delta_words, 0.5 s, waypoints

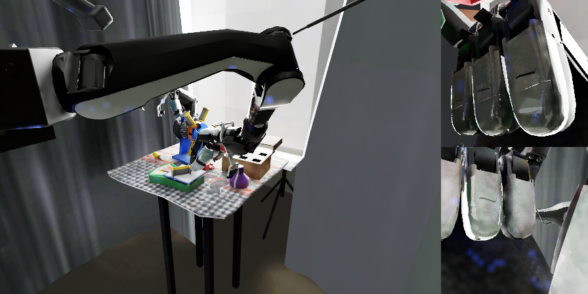R -88 350 739, -95 26 -18, 21 6 -98, 27, tips 52 100 66, 58 50 72, 21 78 1, 33 77 -15, 45 76 -30. L -141 285 1023, 48 55 -68, 71 21 68, 12, tips 29 -98 67, 31 -62 74, 12 -85 1, 27 -83 -11, 43 -81 -24. Camera 416, 0 37 93, 100 0 0

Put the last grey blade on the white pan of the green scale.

R right 1 up 2 away 1 tipaway 0 open 8t500501500i500500500r500500500 L right 0 close 12t500500500i500499500l500500500
